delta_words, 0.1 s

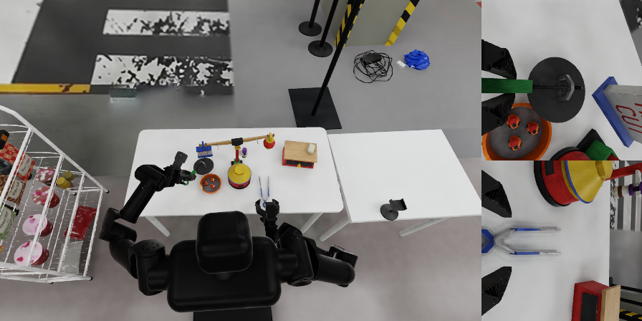R 157 1351 506, -2 50 87, 100 0 2, 65. L -268 1280 629, 29 82 48, 85 0 -53, 18. Camera 1395, 1 87 49, 100 -1 0

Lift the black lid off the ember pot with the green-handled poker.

R right 0 tipaway 0 open 2 L left 6 down 12 away 16 ccw 3 tipright 1 close 18
